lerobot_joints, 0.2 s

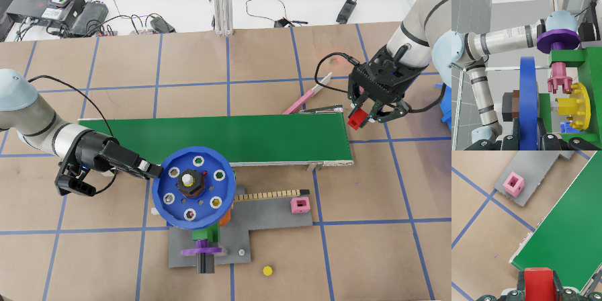R joints 79 -84 98 -94 -83 220, 501 -299 233, -16 15 -98, 79 62 -3, 27. L joints -74 -109 -105 -153 40 -80, 364 124 299, -40 -91 10, 1 -11 -99, 19. Camera 179 -22 807, 41 3 -91, -2 -100 -5
{"right_j1.pos": 79.2, "right_j2.pos": -83.8, "right_j3.pos": 97.9, "right_j4.pos": -94.3, "right_j5.pos": -82.9, "right_j6.pos": 220.0, "right_grip.pos": 31, "left_j1.pos": -74.0, "left_j2.pos": -109.1, "left_j3.pos": -105.3, "left_j4.pos": -153.4, "left_j5.pos": 40.1, "left_j6.pos": -80.2, "left_grip.pos": 22}

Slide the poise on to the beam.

{"right_j1.pos": 80.1, "right_j2.pos": -101.2, "right_j3.pos": 115.7, "right_j4.pos": -99.6, "right_j5.pos": -77.6, "right_j6.pos": 243.7, "right_grip.pos": 1, "left_j1.pos": -74.0, "left_j2.pos": -109.1, "left_j3.pos": -105.3, "left_j4.pos": -153.4, "left_j5.pos": 40.1, "left_j6.pos": -80.2, "left_grip.pos": 0}
